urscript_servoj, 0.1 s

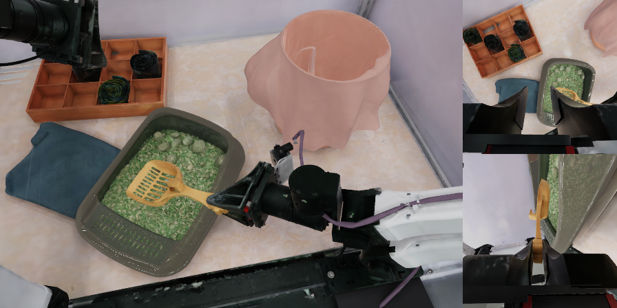R joints 62 55 11 28 9 91, 145 -17 147, 58 77 -27, -16 -22 -96, 16. L joints -19 93 110 -61 9 7, 376 159 321, 63 -36 -69, -49 -87 1, 42. Camera -113 4 716, 52 -10 -85, -19 -98 0
servoj([1.0773, 0.9631, 0.1867, 0.4885, 0.1575, 1.5809]) # right
rq_move(211) # right
servoj([-0.3330, 1.6192, 1.9199, -1.0626, 0.1500, 0.1163]) # left
rq_move(136) # left

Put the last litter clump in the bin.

servoj([1.0771, 1.0549, 0.1441, 0.5920, 0.1552, 1.5959]) # right
rq_move(255) # right
servoj([-0.3330, 1.6192, 1.9191, -1.0630, 0.1500, 0.1163]) # left
